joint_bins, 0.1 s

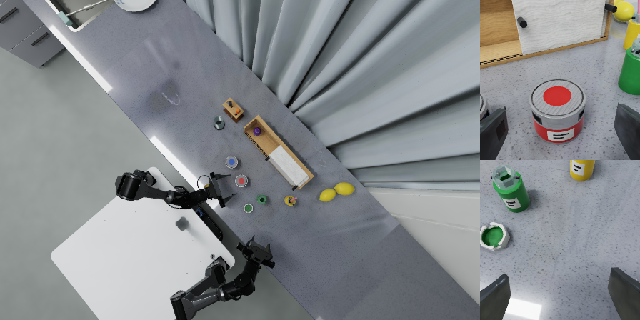R joints -22 59 -50 33 57 -49, 261 -298 140, 63 22 -74, 33 -95 0, 69. L joints -61 99 -48 -61 -43 36, 328 -26 65, 88 -37 -30, -38 -92 1, 85. Camera 358 -55 1299, 6 7 -100, 75 -66 0

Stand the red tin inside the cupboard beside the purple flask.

128 128 128 128 128 128 171 128 128 128 128 128 128 210
